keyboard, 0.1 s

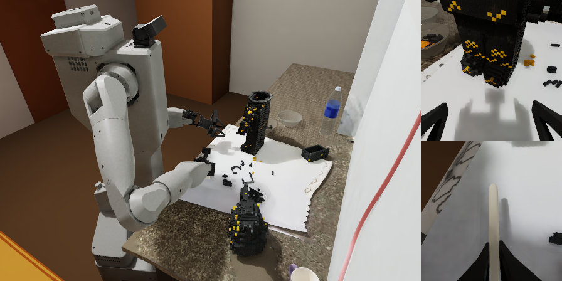R -22 912 1063, 10 70 71, 99 1 -16, 10. L 76 843 1334, 92 38 -6, -7 2 -100, 89. Camera 964, 0 56 83, 100 0 0

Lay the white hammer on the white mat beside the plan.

R> a2 f2 s9 k1 x10
